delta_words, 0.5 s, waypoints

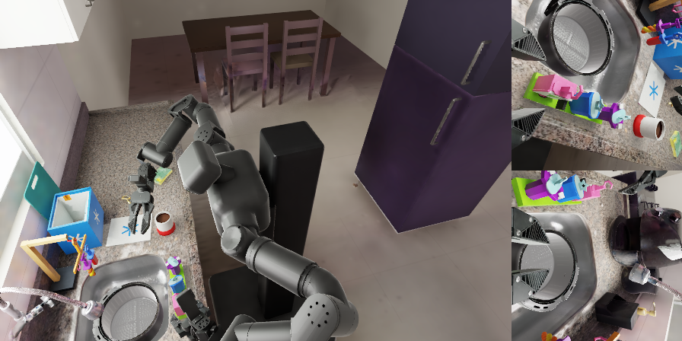R -468 1000 710, 0 42 -91, -100 -1 -1, 30. L -235 1024 412, -50 66 56, 76 1 65, 59. Camera 1164, 0 69 73, 100 0 0

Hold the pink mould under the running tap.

R right 0 tipaway 0 close 1 L left 19 up 6 near 8 tipnear 5 cw 21 tipright 2 close 1
